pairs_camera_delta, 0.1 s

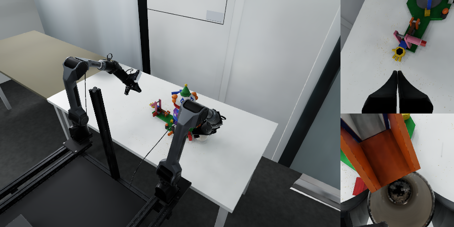R 179 117 1295, -17 41 90, 94 -20 27, 75. L -195 -144 1422, 59 54 60, -24 83 -51, 0. Camera 948, 1 -77 -63

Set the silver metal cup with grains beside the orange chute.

R: position x=+1 y=+0 z=+4 rotation rx=-0.1 ry=+0.5 rz=+0.7 grip=-14 | L: rotation rx=+0.0 ry=+0.0 rz=+0.1
